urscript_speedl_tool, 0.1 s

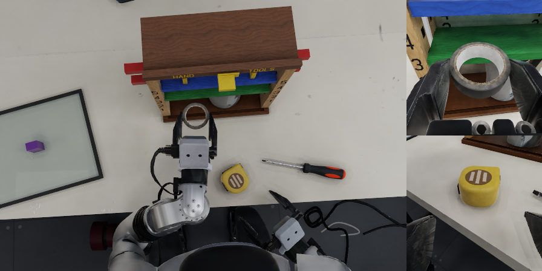R 121 793 -23, -62 30 72, 76 0 65, 83. L -15 667 150, 0 14 99, 100 0 0, 51. Camera 831, 0 99 17, 100 0 0

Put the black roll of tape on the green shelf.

speedl(in_tool([0.000, 0.000, 0.000, 0.00, 0.00, 0.00]), a=5) # right
rq_move(0) # right
speedl(in_tool([0.019, -0.003, 0.090, 0.00, 0.00, 0.00]), a=5) # left
rq_move(224) # left
